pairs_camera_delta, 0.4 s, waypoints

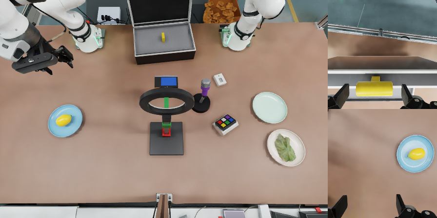R -428 -166 673, 2 33 95, -94 34 -10, 84. L -27 -737 872, 6 50 87, 99 -12 -1, 88. Camera 943, -1 -33 -94

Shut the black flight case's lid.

R: position x=+0 y=+0 z=+1 rotation rx=+0.2 ry=+0.0 rz=-0.3 grip=+1 | L: position x=+0 y=+8 z=+10 rotation rx=+1.0 ry=-1.6 rz=+0.3
